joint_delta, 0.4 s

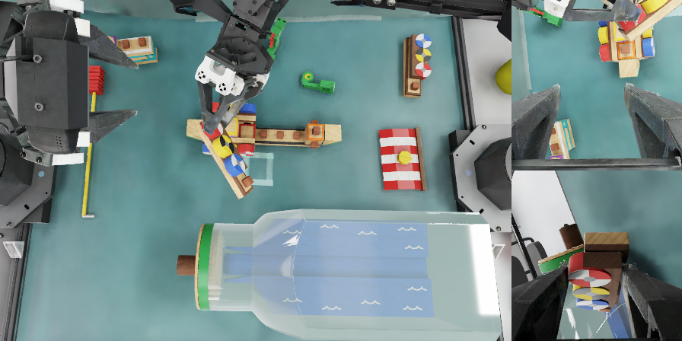R joints -23 27 -10 56 74 -8, 49 56 185, -70 41 -59, 48 -34 -81, 37. L joints -5 -30 27 23 61 1, 44 151 300, 29 -55 -79, -91 9 -40, 45. Camera -126 4 667, 21 -1 -98, 1 -100 1

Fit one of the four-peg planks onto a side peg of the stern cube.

R505514479510508475463 L392698421534496801501
